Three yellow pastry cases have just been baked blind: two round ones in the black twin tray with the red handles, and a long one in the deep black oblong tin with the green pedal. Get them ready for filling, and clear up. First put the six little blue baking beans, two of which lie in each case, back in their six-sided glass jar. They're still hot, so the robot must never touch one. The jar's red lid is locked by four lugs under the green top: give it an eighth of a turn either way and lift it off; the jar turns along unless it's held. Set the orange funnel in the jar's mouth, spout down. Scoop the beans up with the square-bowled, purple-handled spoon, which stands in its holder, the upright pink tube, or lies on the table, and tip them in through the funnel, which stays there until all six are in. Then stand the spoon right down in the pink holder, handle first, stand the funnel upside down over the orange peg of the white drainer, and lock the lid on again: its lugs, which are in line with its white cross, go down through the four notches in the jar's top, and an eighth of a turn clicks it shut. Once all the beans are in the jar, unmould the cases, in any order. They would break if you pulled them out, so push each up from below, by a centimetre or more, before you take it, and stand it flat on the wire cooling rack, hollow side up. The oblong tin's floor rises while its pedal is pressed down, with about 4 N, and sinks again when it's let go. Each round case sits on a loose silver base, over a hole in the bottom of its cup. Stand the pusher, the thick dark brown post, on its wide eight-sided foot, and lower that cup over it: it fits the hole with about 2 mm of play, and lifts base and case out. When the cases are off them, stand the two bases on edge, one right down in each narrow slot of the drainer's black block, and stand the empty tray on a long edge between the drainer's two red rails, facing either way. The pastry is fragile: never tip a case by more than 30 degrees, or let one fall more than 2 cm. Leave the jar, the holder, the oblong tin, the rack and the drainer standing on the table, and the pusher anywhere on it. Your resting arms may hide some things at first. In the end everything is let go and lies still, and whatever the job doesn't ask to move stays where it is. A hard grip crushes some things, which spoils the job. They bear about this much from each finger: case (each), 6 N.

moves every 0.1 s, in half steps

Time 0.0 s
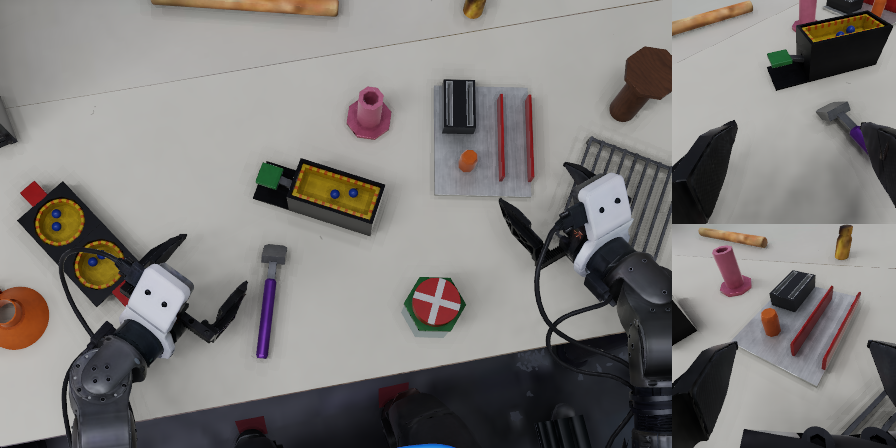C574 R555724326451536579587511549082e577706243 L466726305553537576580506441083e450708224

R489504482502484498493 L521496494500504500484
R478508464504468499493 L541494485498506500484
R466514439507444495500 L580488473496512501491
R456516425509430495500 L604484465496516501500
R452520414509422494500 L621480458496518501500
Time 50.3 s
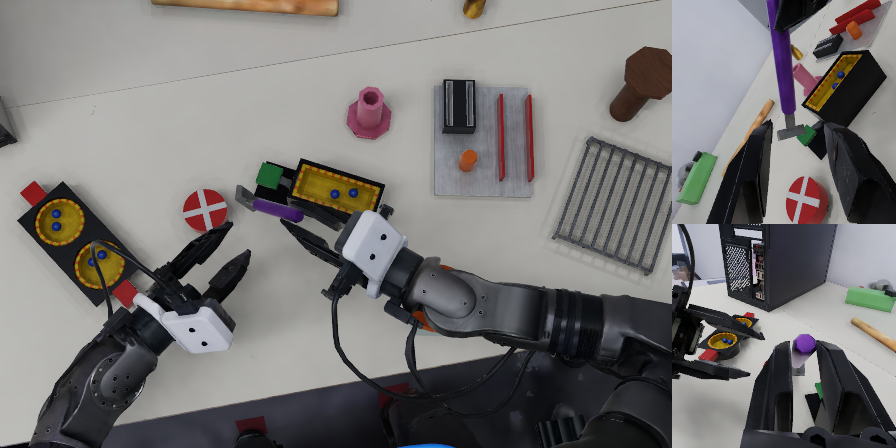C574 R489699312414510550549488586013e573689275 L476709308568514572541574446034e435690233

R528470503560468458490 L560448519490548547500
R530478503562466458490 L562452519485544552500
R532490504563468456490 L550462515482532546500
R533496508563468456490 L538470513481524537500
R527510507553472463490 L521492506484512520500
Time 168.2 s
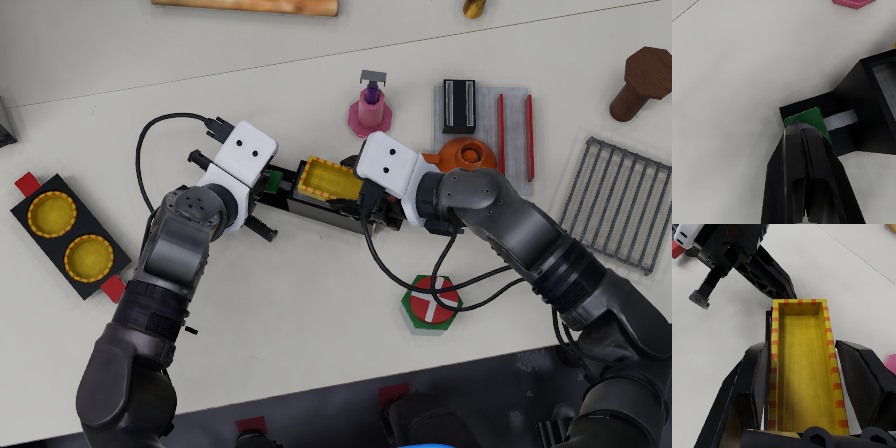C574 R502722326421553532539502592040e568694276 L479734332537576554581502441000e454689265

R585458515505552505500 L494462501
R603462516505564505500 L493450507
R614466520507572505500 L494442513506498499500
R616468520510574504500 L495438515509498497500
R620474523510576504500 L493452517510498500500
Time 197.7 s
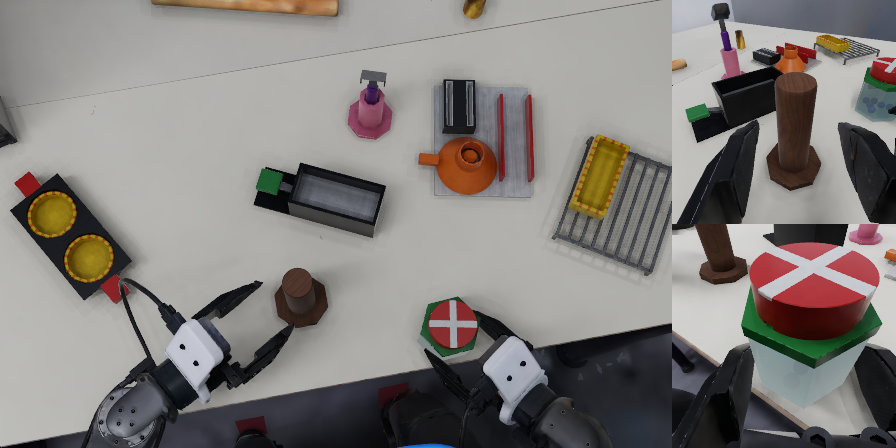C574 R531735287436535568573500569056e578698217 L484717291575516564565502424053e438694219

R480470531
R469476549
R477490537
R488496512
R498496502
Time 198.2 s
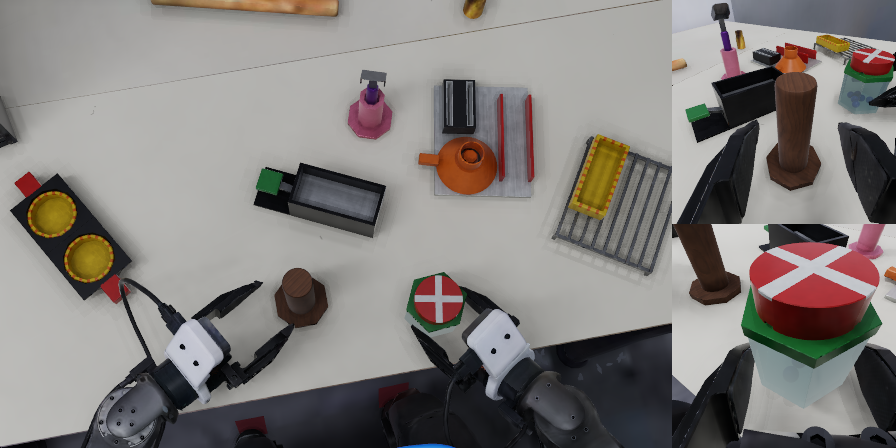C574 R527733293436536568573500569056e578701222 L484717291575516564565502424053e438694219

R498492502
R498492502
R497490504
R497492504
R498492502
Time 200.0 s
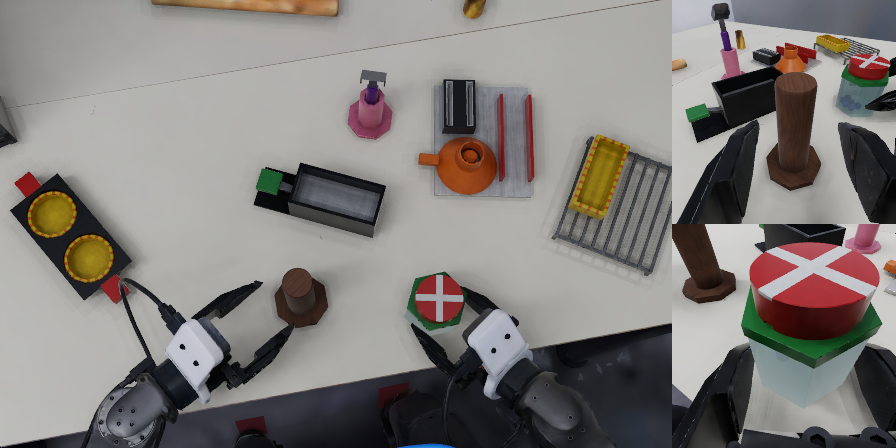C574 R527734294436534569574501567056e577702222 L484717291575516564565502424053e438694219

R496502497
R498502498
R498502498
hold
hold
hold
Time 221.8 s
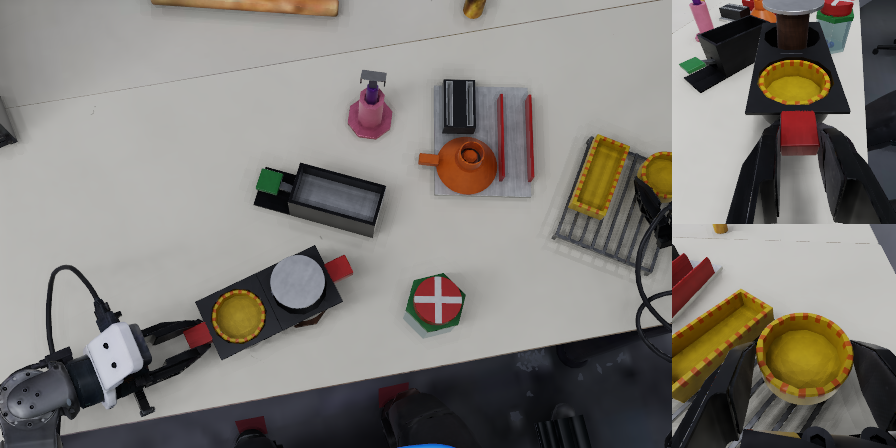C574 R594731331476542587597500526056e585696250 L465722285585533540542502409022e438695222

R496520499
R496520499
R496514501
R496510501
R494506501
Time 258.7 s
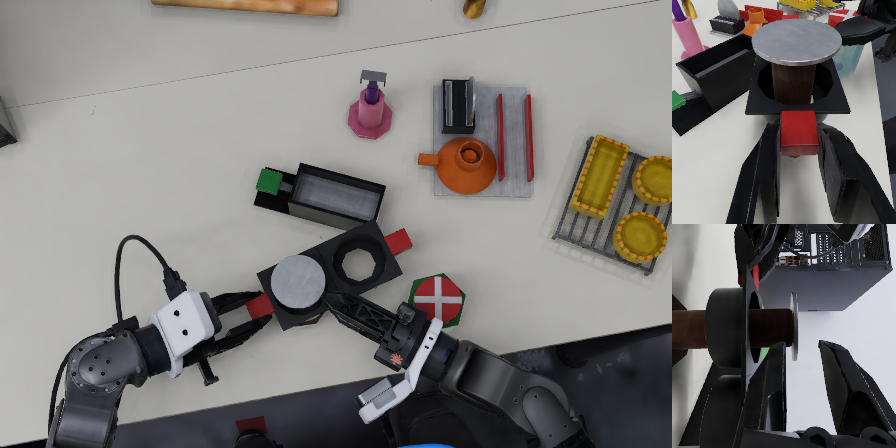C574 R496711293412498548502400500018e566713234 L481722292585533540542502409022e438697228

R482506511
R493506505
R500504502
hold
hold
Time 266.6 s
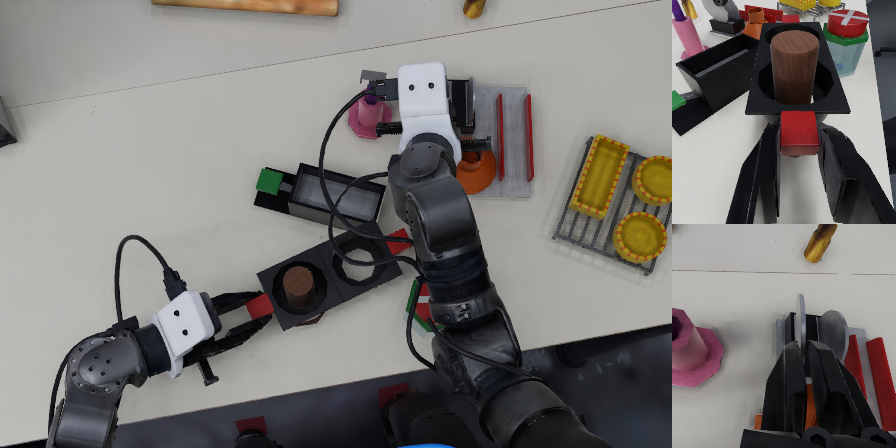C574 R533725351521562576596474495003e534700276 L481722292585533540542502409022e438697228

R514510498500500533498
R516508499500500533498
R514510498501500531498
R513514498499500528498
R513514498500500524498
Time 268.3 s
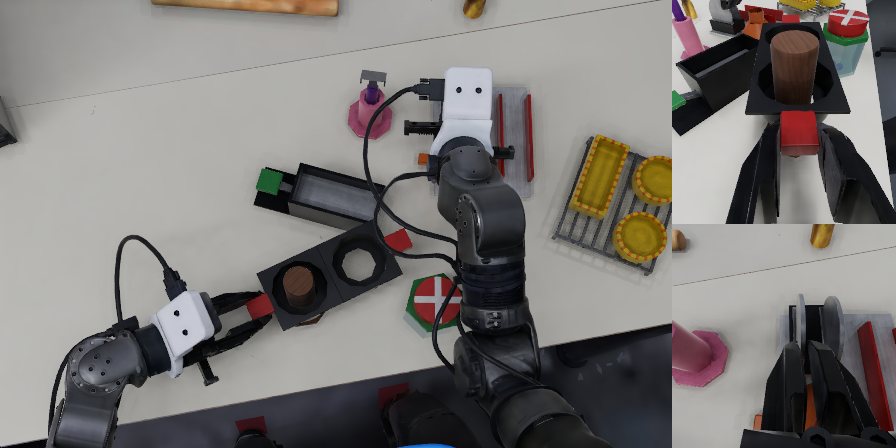C574 R535728351503564576600500496003e539703274 L481722292585533540542502409022e438697228

R500502500500500500515
R500502500500500500515
R500502500500500500511
hold
hold
hold
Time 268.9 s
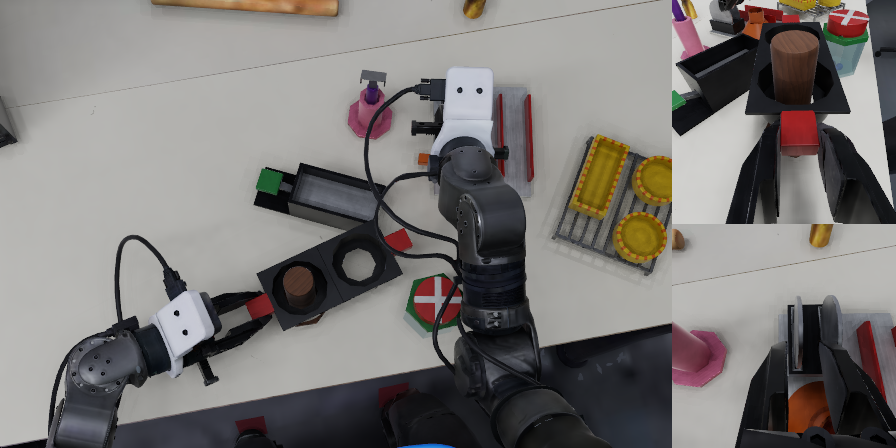C574 R536728350504564576600500495016e539703274 L481722292585533540542502409022e438696228

hold
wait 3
R498486486 L500486500
R497474471 L500474500
R501454458502498498500 L500462500
R504444452505496497500 L502460502
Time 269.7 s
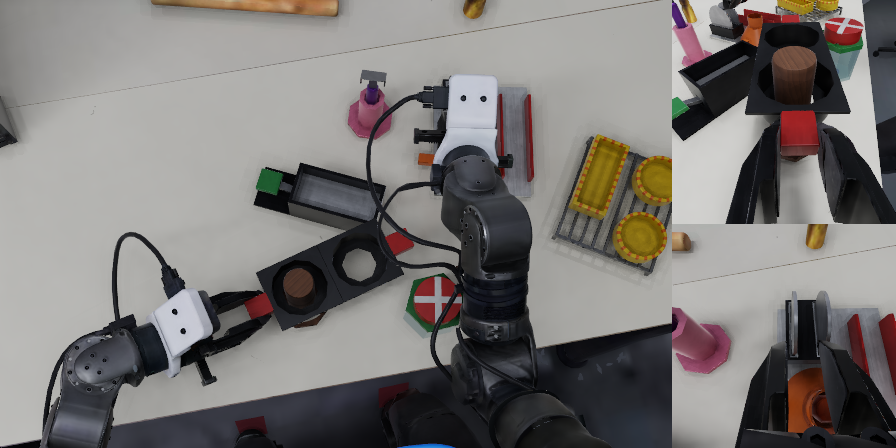C574 R536723346504564577600499495016e541705272 L481719292585534539541502409022e437694227

R530448457516486489500 L502458502
R551458464526476480500 L502458502
R560462468537464472500 L500456502
R546460469546454471500 L502456502
R530458469552450471500 L501456504
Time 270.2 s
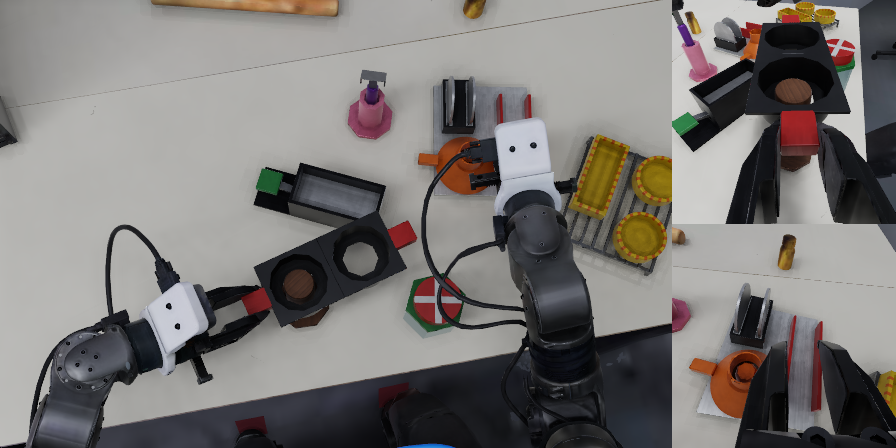C574 R551717338499547589597479513016e559710260 L481711291585534539541502409022e435690228

R517454471554450471500 L501456504
R508452469556452471500 L514454513499504504490
R512452468558456468500 L527454521499508508490
R514456466559458466500 L552456538493516517490
R516460464559458466500 L569466545488522524490
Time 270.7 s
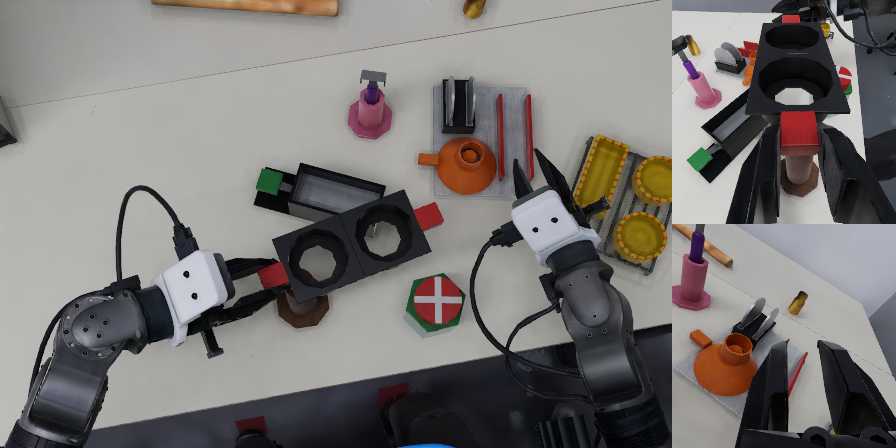C574 R552712330471516594580451533016e575708241 L488699297586538533533506406022e434685236

R517462462557458463500 L566478540483520526490
R517468458555458463500 L545498530482512523490
R514474454555458463500 L515512519485502516490
R513480451553460463500 L500510512493498507490
R505482450553460463500 L493508507
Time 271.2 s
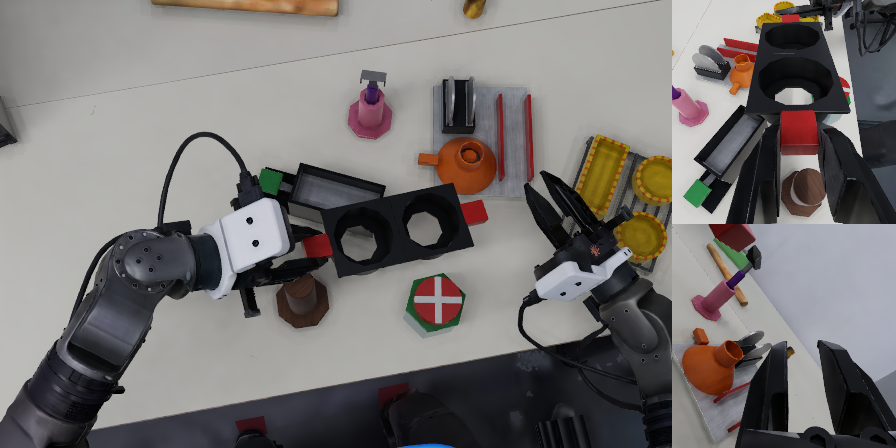C574 R551706321441491580552420530016e580704240 L496697301584550522525502403022e438682252

R499484449551460464500 L497500506
R481492446549460464500 L497498506
R467498443547462466500 L497498506
R462502451540470470500 L497498506
R465506459533476475500 L497496506
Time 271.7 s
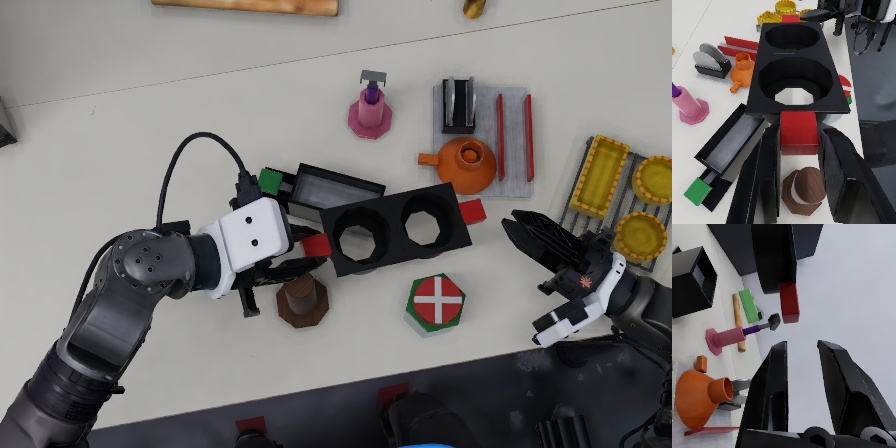C574 R542704310417484553525404510016e579704248 L496697302583550523526502403022e438682252

R485504479519490485500e502498500 L499496504
R501500492510498492500e511492498 L500496502
R510498502
R511496506
R513496506
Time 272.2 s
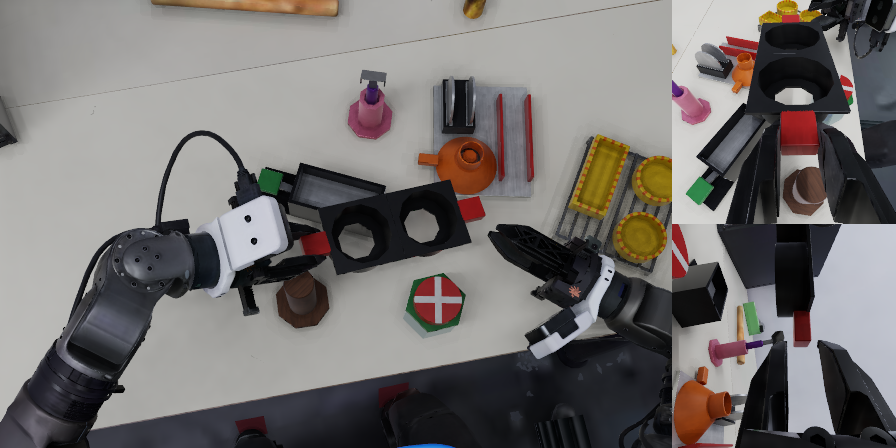C574 R540705308413485547519402505016e579704248 L496697302583550523526502403022e438682252

R513496504
R513496504
R510496504
R506496503
R502496502
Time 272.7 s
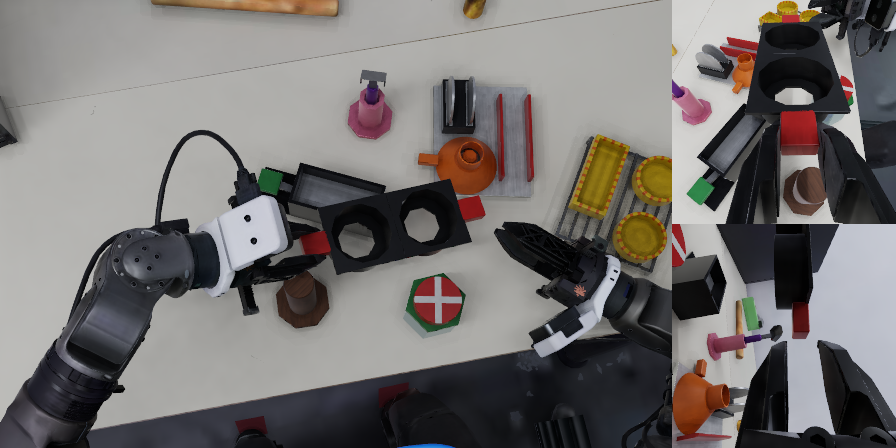C574 R541704308414486549519402504016e579703248 L496697302583550523526502403022e438682252

hold
hold
hold
hold
R484498507500498500518
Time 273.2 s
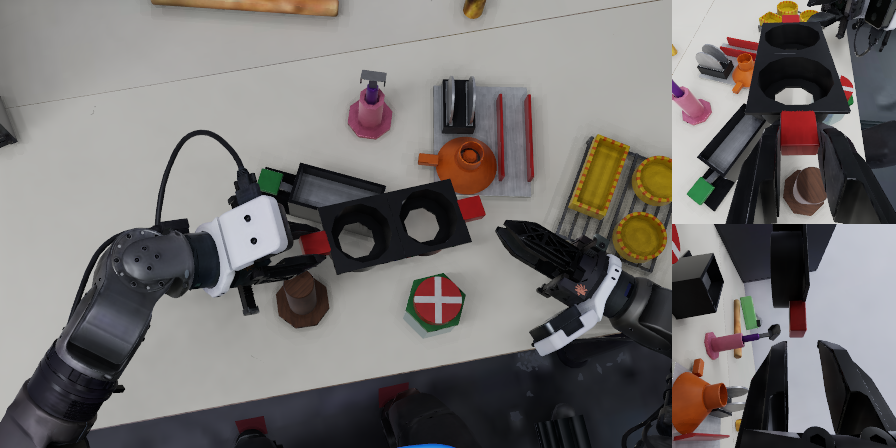C574 R541704309415485550519402504020e579704248 L496697302583550523526502403022e438682252

R471494515498498500518
R462492522500498500510
R460492521
R462494520e494502511
R462494518e494502509
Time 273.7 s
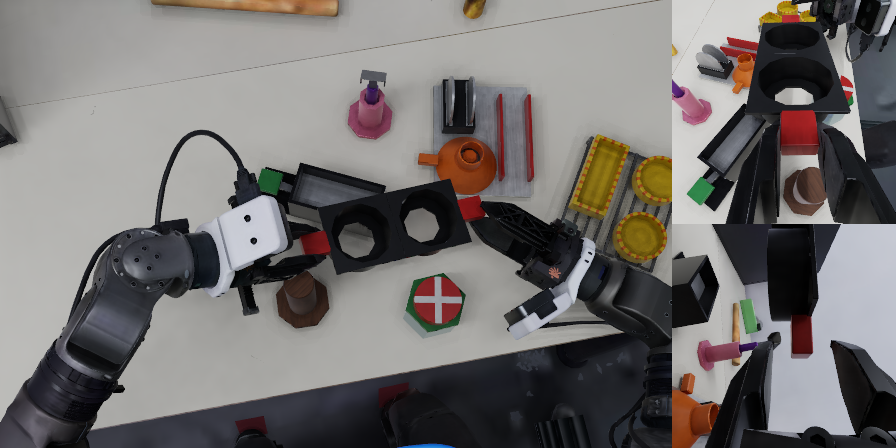C574 R534703313414486549518402505034e578704250 L496697302583550523526502403022e438682252

R474496512
R486494508
R496498501
R496496501
R496496501
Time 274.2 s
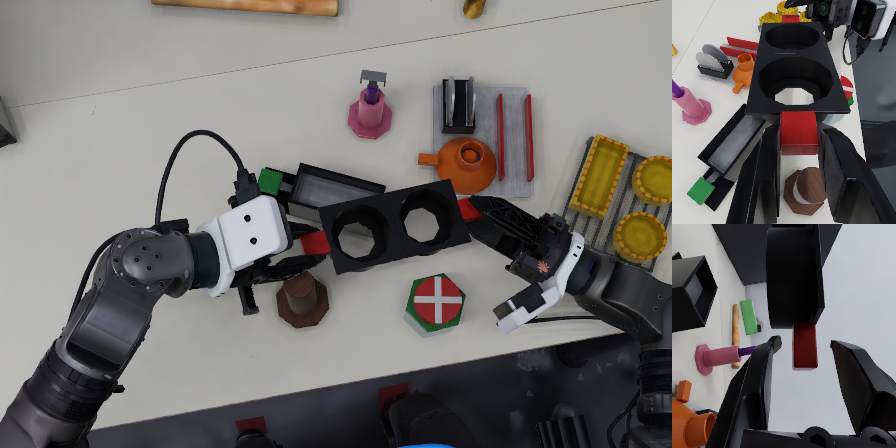C574 R532703314414486549519402505034e577704251 L496697302583550523526502403022e438682252

R496498501
hold
hold
hold
R500500500500500500466
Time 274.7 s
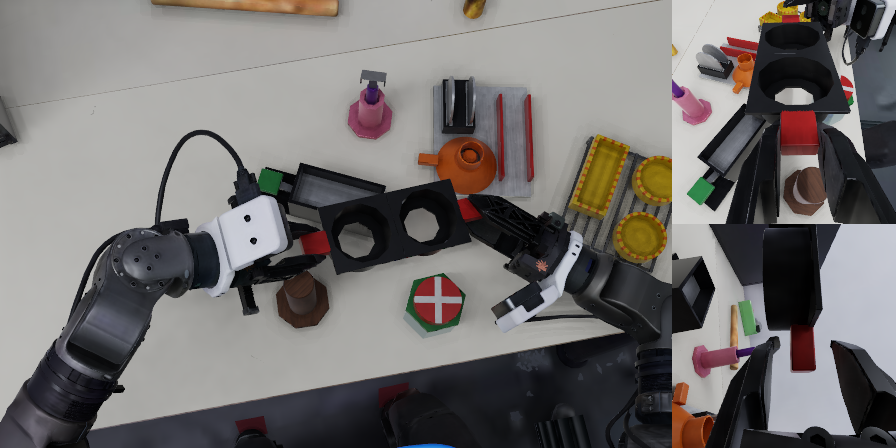C574 R532702314414485549519402504027e577705251 L496697302583550523526502403022e438682252

R500500500498500500466
R500500500498500500480
R500500500500500500488
R500498498500500500488
R500500498500500500488
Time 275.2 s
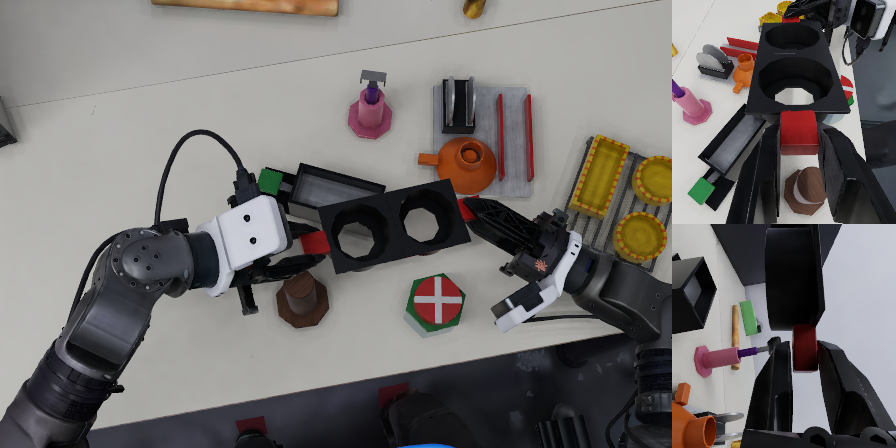C574 R532702314414486549519402505013e577705251 L496697302583550523526502403022e438682252

hold
hold
hold
hold
L500502500500500500523
L500502500500500500523
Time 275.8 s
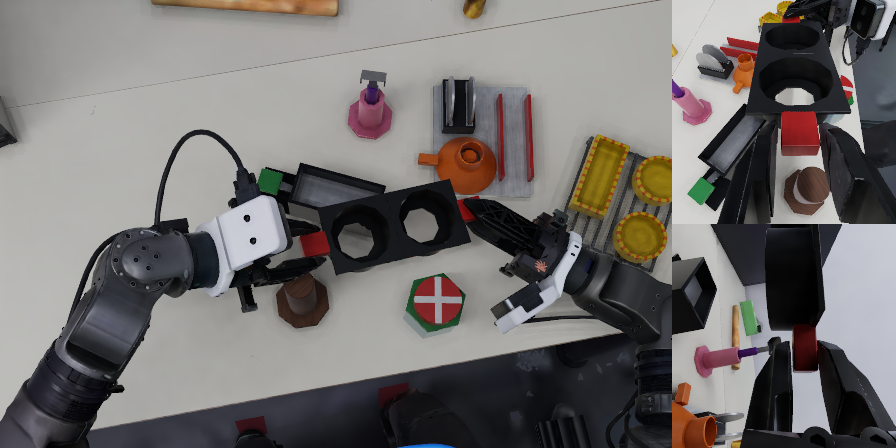C574 R532702314414486549519402505013e577705251 L496697302583550523526502403035e438682252

L502500498500500500517
L502500498
hold
hold
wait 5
L481488495
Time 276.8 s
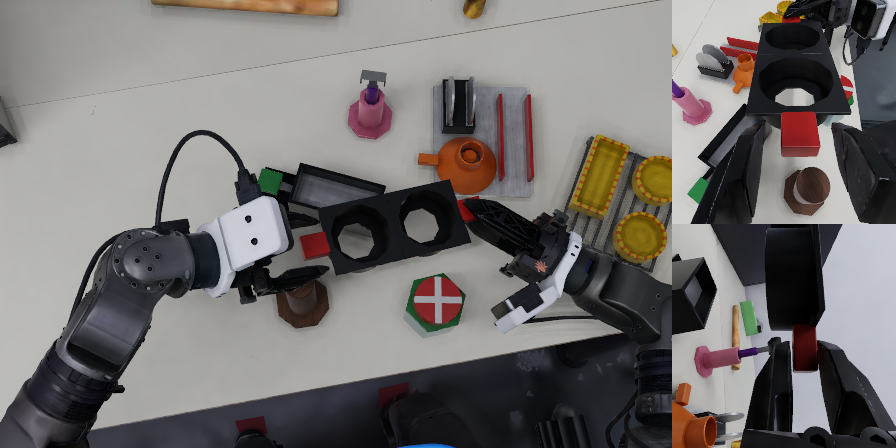C574 R532702314414486549519402505013e577705251 L496696302583550524526503403044e438681252

L461476489
L444464484
L440460483
R506490503490508508490 L459472491
R511482506479514515490 L482486497
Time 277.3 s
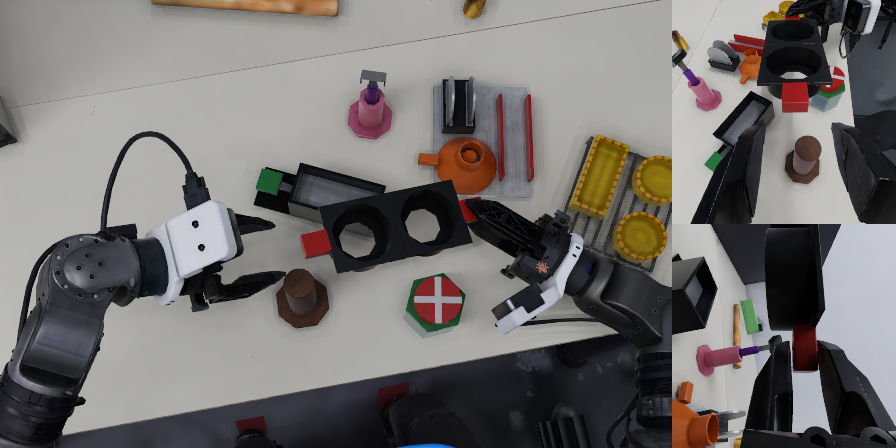C574 R533702314416486552521402508013e577705249 L486690299583551524526503403044e434677247

R518470511465526524490 L498496500
R520464516456530531490
R523470518451536538490
R523482520448536540490
R523498518447538537490
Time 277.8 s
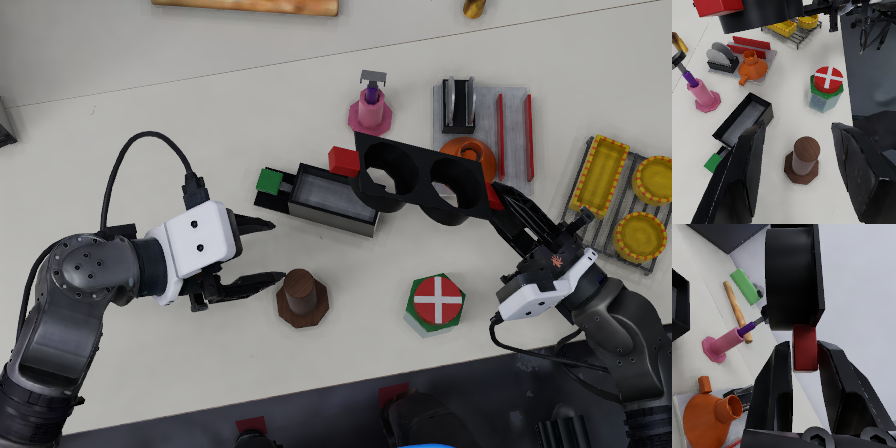C574 R538698317434490575548418531013e578706238 L486690299583550523526503403044e434677247

R523506518447536535490
R526514517447538535490
R526520515447538535490
R526526513445538535490
R526528513445536533490
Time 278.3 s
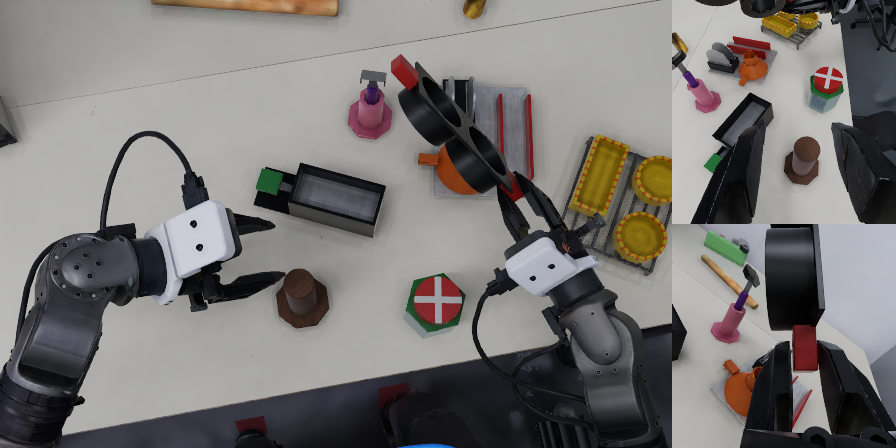C574 R544702321459508591577450540013e573709235 L486690299583550523526503403044e434677247

R528530513445538533490
R529534511445538533490
R531542508443538535490e472516566
R532546506443538535490e464510579
R530554505441538534490
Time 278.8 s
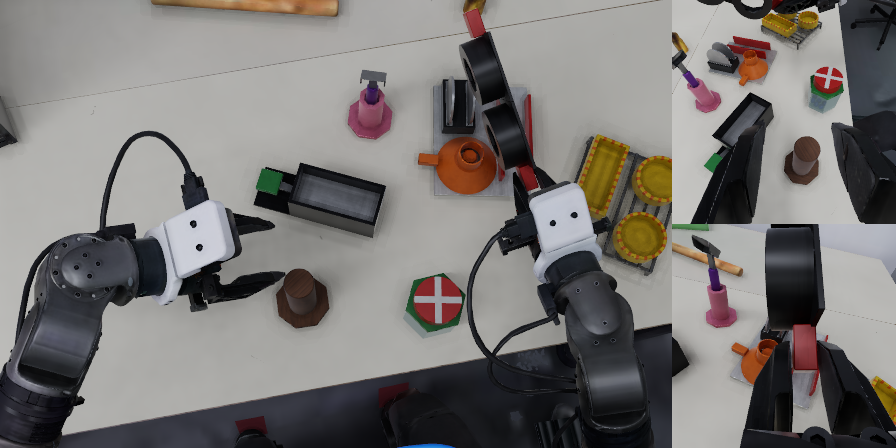C574 R550707324478535591595487528013e567712247 L486690299583550523526503403044e434677246

R530560503441538534490
R532578502440538532490
R528588501439536534490
R508574501451524534490
R506562503462520530490
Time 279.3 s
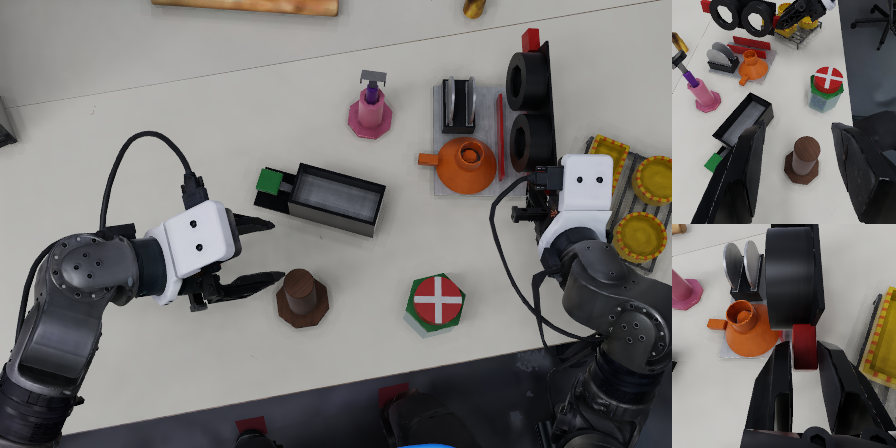C574 R556722325490564576599516500013e564710259 L486690299583550523526503403044e434677246

R502538502479512515490
R498518502489504506490
R494504501
R493500503
R495498503
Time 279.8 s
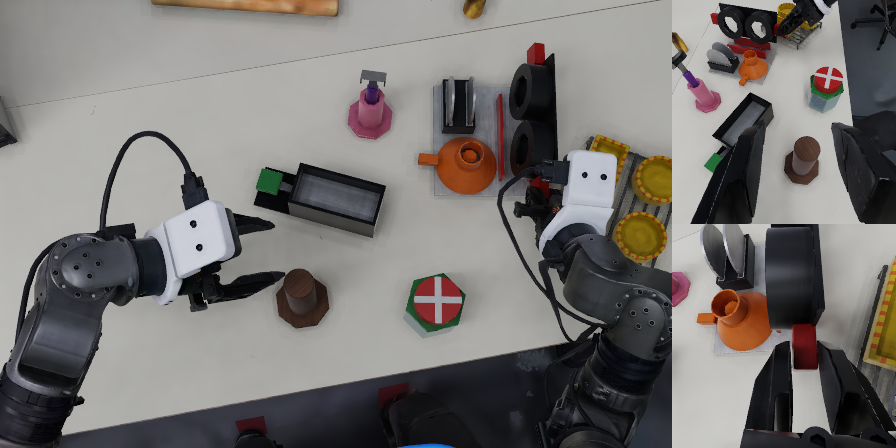C574 R557726324489569571598521494013e563710260 L486690299583550523526503403044e434677246

R495498503
R495500503
hold
hold
hold
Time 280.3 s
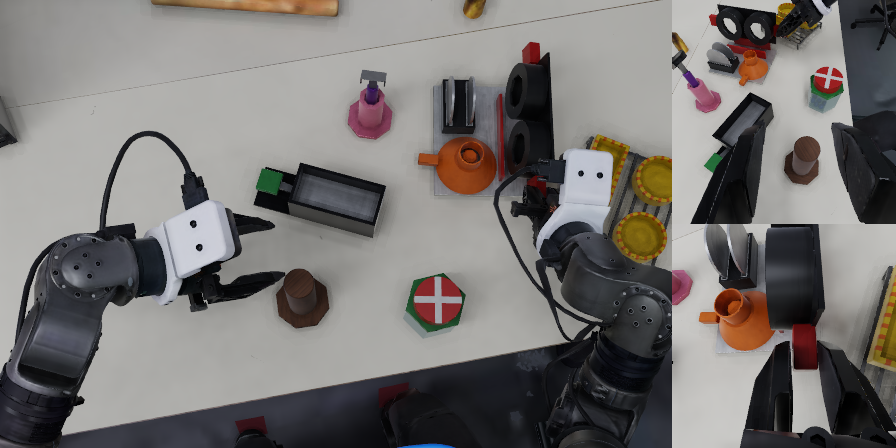C574 R556726325489569571598520495013e563710260 L486690299583550523526503403044e434677246

hold
hold
hold
R500506500
R500512500
R504516499
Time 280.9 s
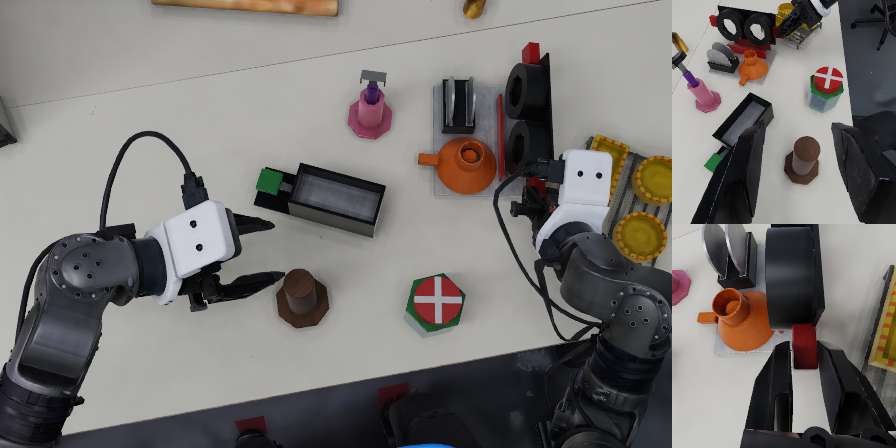C574 R556727325489569571598520495013e564710259 L486690299583550523526503403044e434677246

R508514499e533496475
R508514499501502494490e532492477
R500512500501500492490
R492514499499500484490
R496512499498502475490
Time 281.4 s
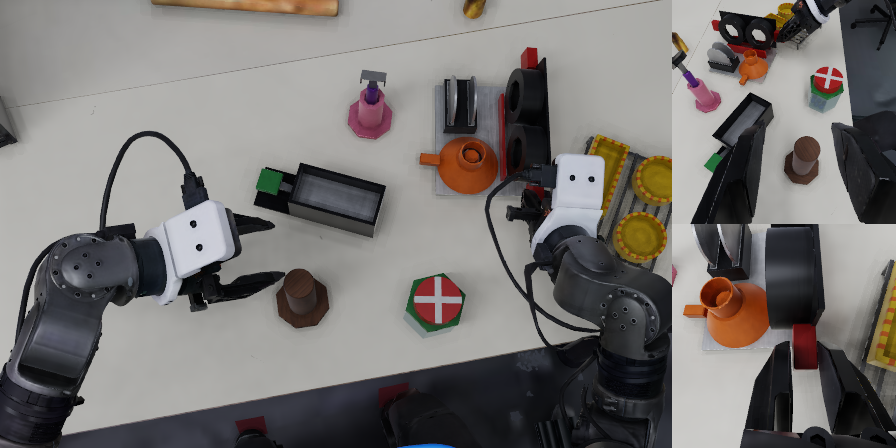C574 R557730325494570571599513496013e568709256 L486690299583550523526503403044e434677246

R498508500500502480490
R496510499501500484490e511496496
R496512499500500486490e513494494
R494514499500502486490
R494514497499502494490
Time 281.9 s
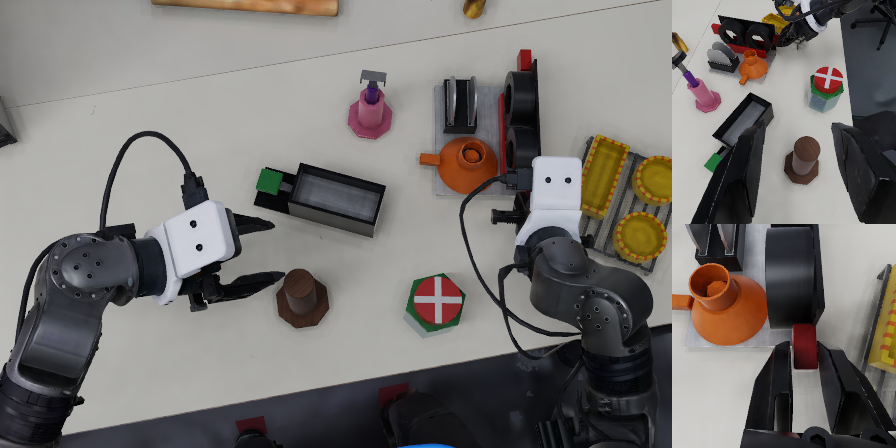C574 R556732325503570571600500496013e569709256 L486690299583550523526503403044e434677246

R500508498
R500504498
hold
hold
R502502498500502500522
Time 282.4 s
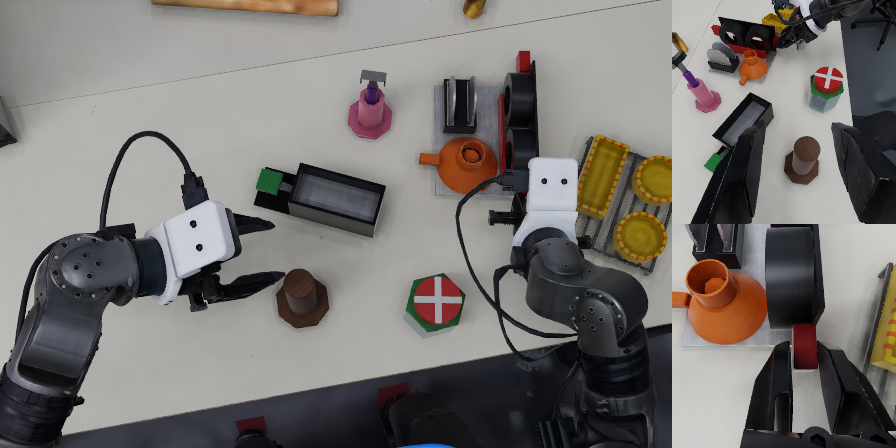C574 R556732325503570571600500496015e569709256 L486690299583550523526503403044e434677246

R502502498498500500522
R502502498498500500517
hold
hold
hold
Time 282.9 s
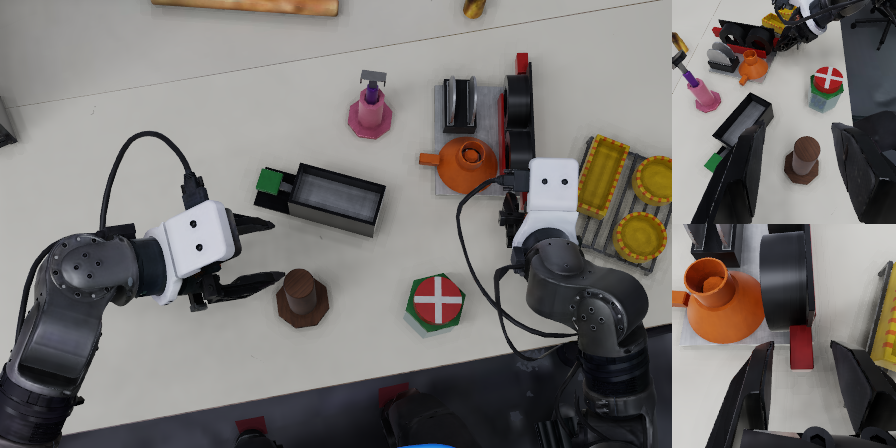C574 R556732325504570571600499495033e568709256 L486690299583550523526503403044e434677246

hold
hold
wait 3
R498482486
R499464471
R495448460
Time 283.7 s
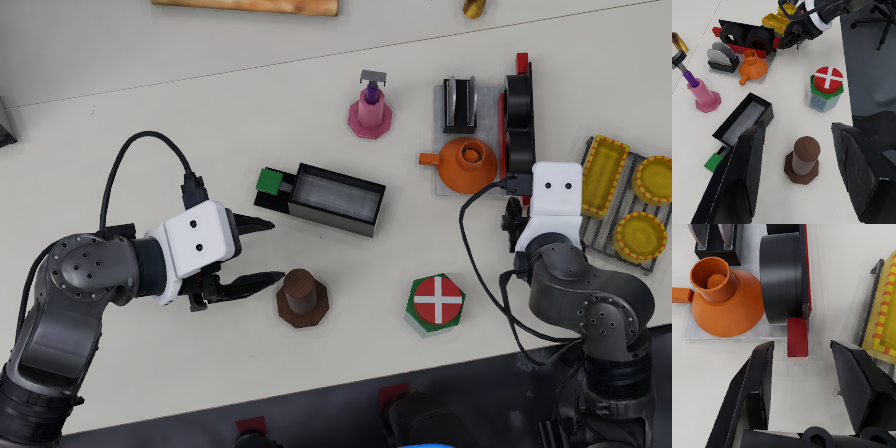C574 R556729322504571571600499495033e568709256 L486690299583550523526503403044e434677246

R495444459e521490496
R495462473e528486493
R495482485
R487500494
R497502495
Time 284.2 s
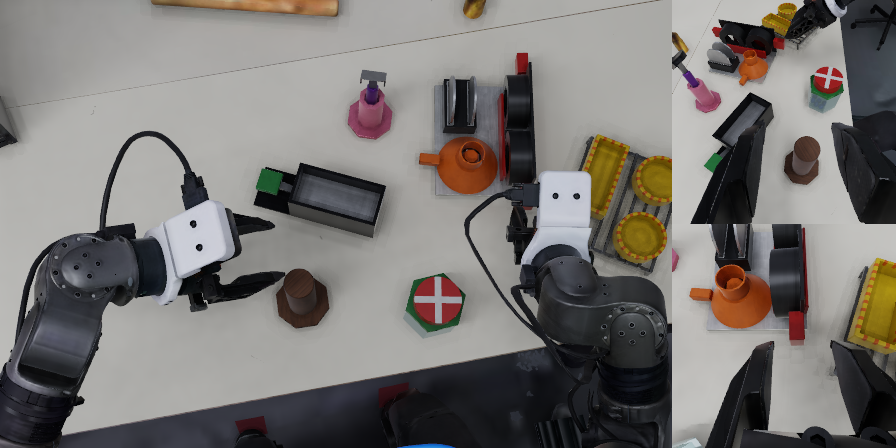C574 R556723318503570571600500496033e571708256 L486690299583550523526503403044e434677246

R498504498
hold
hold
hold
hold
